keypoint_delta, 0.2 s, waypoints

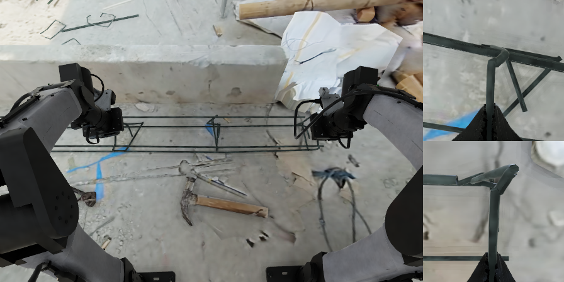R 324 560 318, 0 96 26, 100 0 0, 5. L -273 574 331, 3 96 28, 98 -9 18, 5. Camera 641, 2 89 46, 100 -2 0

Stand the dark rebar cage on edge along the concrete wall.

R501486502503496513493497513 L498480507489494522498492524
